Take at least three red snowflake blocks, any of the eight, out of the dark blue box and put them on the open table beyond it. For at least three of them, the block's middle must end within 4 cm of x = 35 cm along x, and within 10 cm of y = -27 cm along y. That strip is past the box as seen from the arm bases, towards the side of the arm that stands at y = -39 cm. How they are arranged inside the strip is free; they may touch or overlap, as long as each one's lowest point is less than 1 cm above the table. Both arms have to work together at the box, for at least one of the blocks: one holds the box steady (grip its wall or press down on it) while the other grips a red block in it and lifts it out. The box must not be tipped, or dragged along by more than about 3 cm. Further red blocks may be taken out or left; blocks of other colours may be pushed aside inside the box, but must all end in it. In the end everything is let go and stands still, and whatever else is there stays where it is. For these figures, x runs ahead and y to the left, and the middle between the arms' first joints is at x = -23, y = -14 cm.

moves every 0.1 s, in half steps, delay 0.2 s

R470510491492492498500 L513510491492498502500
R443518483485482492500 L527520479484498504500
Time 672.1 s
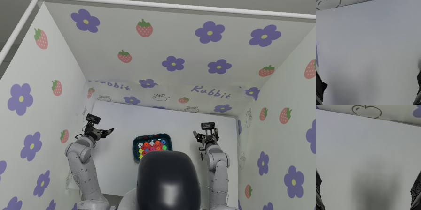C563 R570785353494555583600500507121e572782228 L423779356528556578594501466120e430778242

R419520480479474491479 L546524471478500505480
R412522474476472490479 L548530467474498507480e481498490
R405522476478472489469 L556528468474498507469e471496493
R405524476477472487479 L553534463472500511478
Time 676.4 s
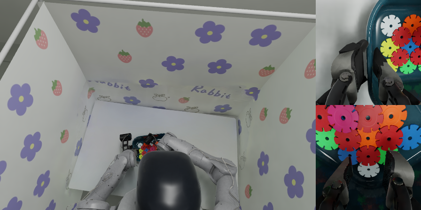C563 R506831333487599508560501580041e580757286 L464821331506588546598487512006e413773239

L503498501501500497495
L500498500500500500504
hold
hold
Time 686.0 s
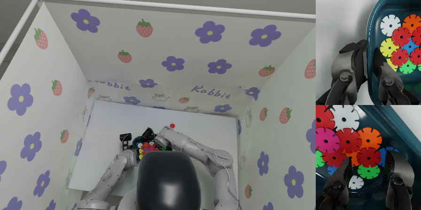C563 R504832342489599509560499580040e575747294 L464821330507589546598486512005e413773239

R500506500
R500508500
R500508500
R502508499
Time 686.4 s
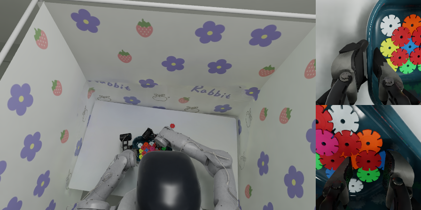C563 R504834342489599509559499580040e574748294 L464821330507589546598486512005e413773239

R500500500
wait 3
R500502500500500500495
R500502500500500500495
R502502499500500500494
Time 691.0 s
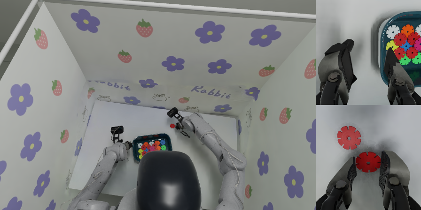C563 R536830377475592529576500566030e587743293 L453800336508589545598485512036e408770245

R498510496500498500506 L468486517
R501506497 L486496508
R501504497 L496502500
R501504497 L496502500
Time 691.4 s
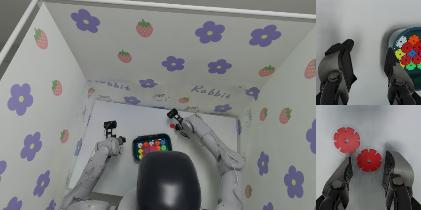C563 R536833377475592529575500566040e586744293 L445796340507588546598486512036e402766249

R499504498
R501504497 L496502500
R501504497 L496502500
R501504497
R501504497
R498504496
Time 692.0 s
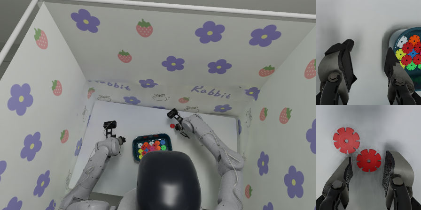C563 R536833377475592529575500566040e586744293 L445796340507588546598486512036e402766249

R498504496
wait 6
R498474496
R494448492499500498500
R477424478495496496500
R461414462494492494500
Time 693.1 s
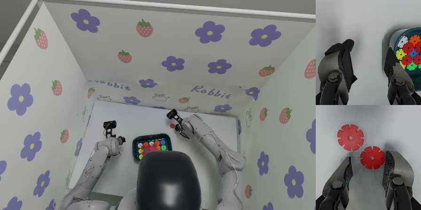C563 R535832375476593528575500566040e587744293 L445796340507588546598486512036e402766249

R443416449494488494500
R438422438494488492500
R428442428494488492500
R422462421494488492500e481500508
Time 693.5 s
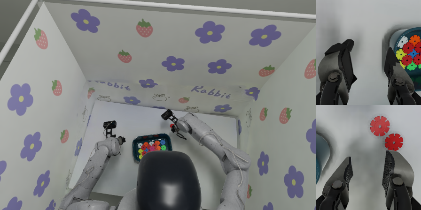C563 R527816366480595522572499570040e591739294 L445796340507588546598486512036e402766249

R418482414492486493500e469508510
R415492412490486494500
R418502410491488491500
R416506411491488491500
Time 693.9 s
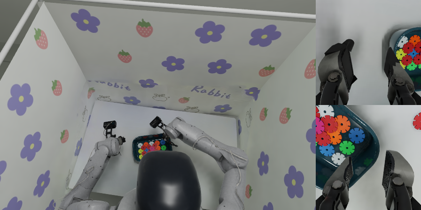C563 R512810349484598515566499575040e586738296 L445796340507588546598486512036e402766249

R437542432493488495500
R459576456496492497500e458518502
R485588476e473518496
R498576492
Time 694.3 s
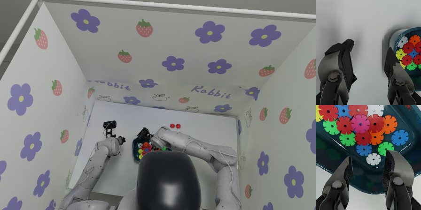C563 R498815334488599509560500580040e577741297 L445796340507588546598486512036e402766249

R504558498
R503546496
R500522500
R500506500
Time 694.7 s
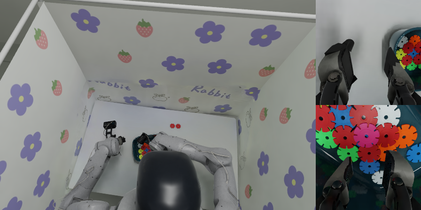C563 R497829332489599509560500580040e573744296 L445796340507588546598486512036e402766249

hold
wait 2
R500506500
R501512502
R500512500
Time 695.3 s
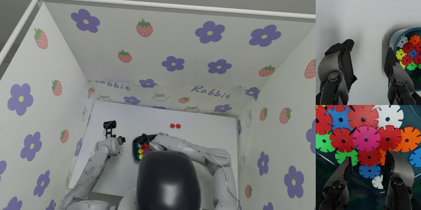C563 R497831332489599508560500580040e573746296 L445796340507588546598486512036e402766249

R502510499
R499508498
R502508499
R501508497
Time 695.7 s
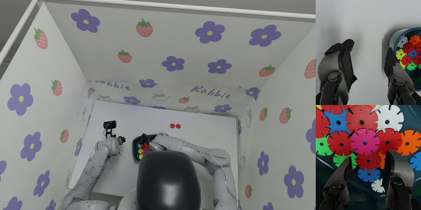C563 R497833333489599508560500580040e572746296 L445796340507588546598486512036e402766249

R502508499
R500510500
R500510500
R500500500
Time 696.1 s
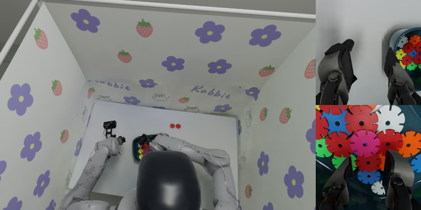C563 R497834333488599508560500580040e572747295 L445796340507588546598486512036e402766249

R500500500
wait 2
R502502499500500500495
R502504499500500500495
R502504499500500500494
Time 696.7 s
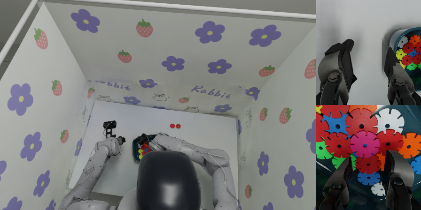C563 R496834333488599508560500580040e571747296 L445796340507588546598486512036e402766249

R502504499500500500494
R502504499500500500494
R504504498500500500494
R504504498500500500494
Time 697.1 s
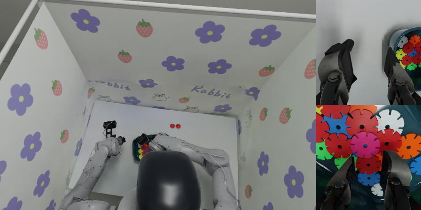C563 R496834333488599509560500580033e571747296 L445796340507588546598486512036e402766249

R504504498499500498494
R504504498499500498495
R504502498499500498495
R504488498500500500507
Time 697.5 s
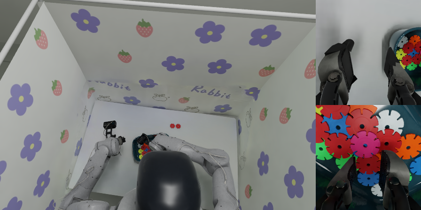C563 R496834333488599509560500580030e571746296 L445796340507588546598486512036e402766249

R504472498
R501442502
R500418504
R504408512
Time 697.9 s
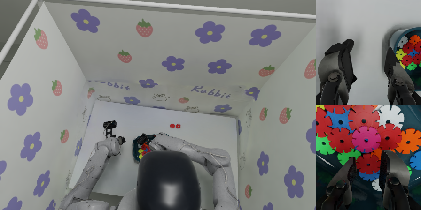C563 R497831332489599508560500580030e573745296 L445796340507588546598486512036e402766249

R511408517
R508444516
R503480510e504482507
hold
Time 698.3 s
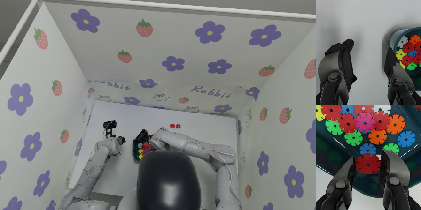C563 R498814334488599508560500580030e576738299 L445796340507588546598486512036e402766249

hold
hold
hold
R526486523502504504500
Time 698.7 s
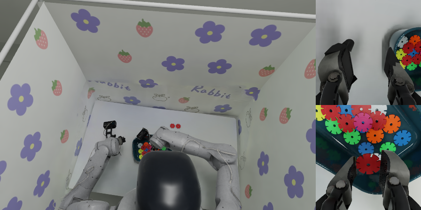C563 R498813334488599509560500580030e578736299 L445796340507588546598486512036e402766249

R550474543506508506500
R578478570508512507500
R591490578509512509500
R601500584509514509500
R603506583509514509500
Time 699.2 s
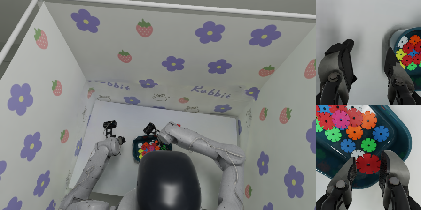C563 R508810344484598513563500577030e586735297 L445796340507588546598486512036e402766249

R600524581509516509500
R597542575509516509500
R590562568506514508500
R585572561506514508500
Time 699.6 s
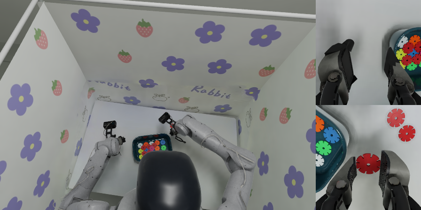C563 R527812361478595522570499571030e595735293 L445796340507588546598486512036e402766249

R571572548505510504500
R558568537501506502500
R530558523
R514552509
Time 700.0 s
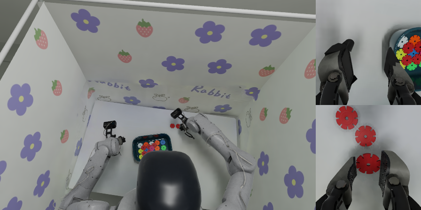C563 R543825374475593529575499566030e596739291 L445796340507588546598486512036e402766249

R502534499500500500514
R500520496499500498511
R501510497497500499506
R499506498
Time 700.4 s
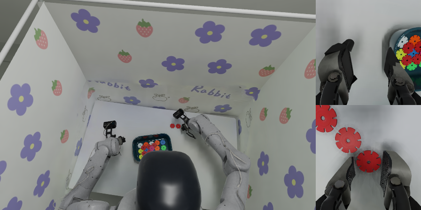C563 R546833376475592529576499565037e592742291 L445796340507588546598486512036e402766249

R499504498
R498502496
R500502496
hold
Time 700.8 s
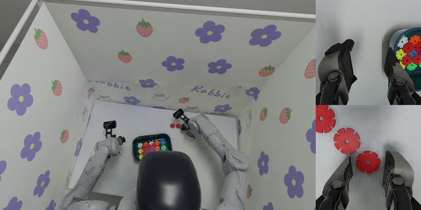C563 R546834376476593528576500565040e591742292 L445796340507588546598486512036e402766249

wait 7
R498478501
R498458501
R494430501503500501526
R489416497503500501526
R477412492503498501538
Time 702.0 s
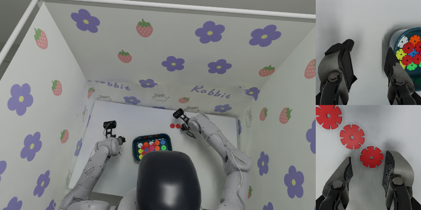C563 R545829375476593527576500565045e594740291 L445796340507588546598486512036e402766249

R470416486503500501525
R470426486503500501522
R474436489503498501511e512492496
R486462496502498499506e505500497
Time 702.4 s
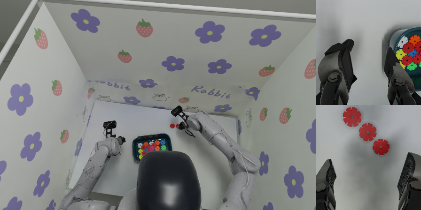C563 R541813372476593528576500565088e599735290 L445796340507588546598486512036e402766249

R493488499
hold
hold
hold
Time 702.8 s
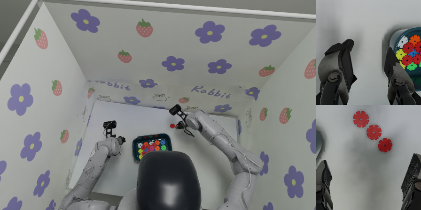C563 R538806371476593528575500566096e600734290 L445796340507588546598486512036e402766249

hold
hold
hold
hold
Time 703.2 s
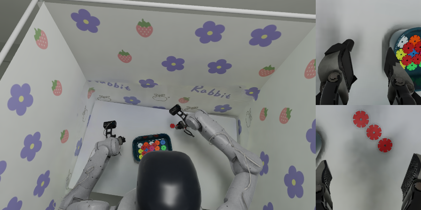C563 R538806371476593528575500566096e600734290 L445796340507588546598486512036e402766249

hold
hold
hold
hold
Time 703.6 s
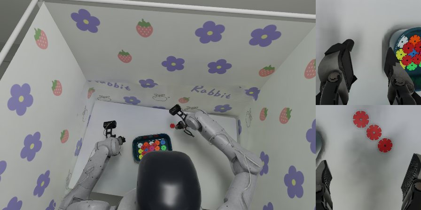C563 R538806371476593528575500566096e600734290 L445796340507588546598486512036e402766249

hold
hold
hold
hold
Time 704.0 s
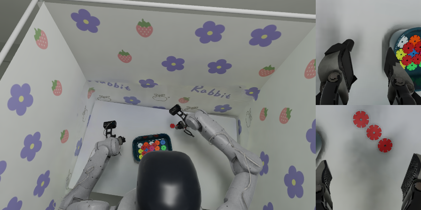C563 R538806371476593528575500566096e600734290 L445796340507588546598486512036e402766249

done
